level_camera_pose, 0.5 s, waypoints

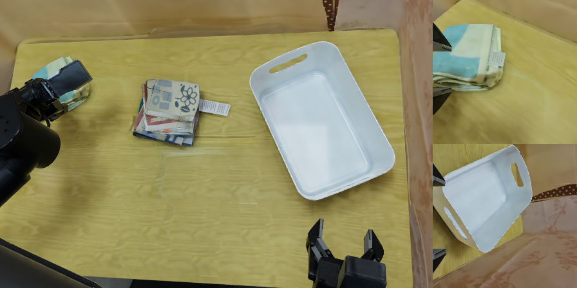R 114 673 5, 18 58 80, 97 1 -23, 72. L -502 780 312, -23 89 40, 44 46 -77, 44. Camera 871, -14 96 23, 99 15 0
R528668251518558580597501477072 L375695328477589540544546423044

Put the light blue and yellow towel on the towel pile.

L373711330477589540544546423045
